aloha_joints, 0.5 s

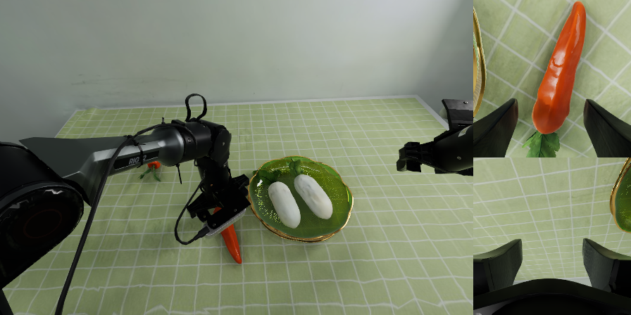R joints -11 77 -54 2 43 -2, 323 -343 168, 48 -7 -88, 14 99 0, 63. L joints -38 113 -80 -6 61 114, 295 61 49, -4 -4 -100, -57 82 -1, 65. Camera -2 16 535, 70 2 -71, -1 -100 -4
[-0.666, 1.974, -1.392, -0.111, 1.061, 1.983, 0.64, -0.185, 1.345, -0.948, 0.030, 0.748, -0.032, 0.63]

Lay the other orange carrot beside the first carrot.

[-0.672, 2.013, -1.346, -0.119, 0.980, 1.996, 0.64, -0.185, 1.345, -0.948, 0.030, 0.748, -0.032, 0.63]
